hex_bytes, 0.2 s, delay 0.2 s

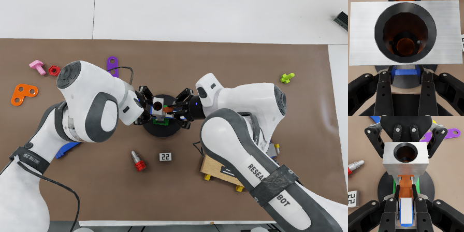R 3 603 117, -67 74 7, 11 0 99, 21. L -67 654 125, 42 91 -5, -13 0 -99, 41. Camera 765, 2 99 16, 100 -2 0

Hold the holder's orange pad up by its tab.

800800800800800800FF78057FE7C280080080038B
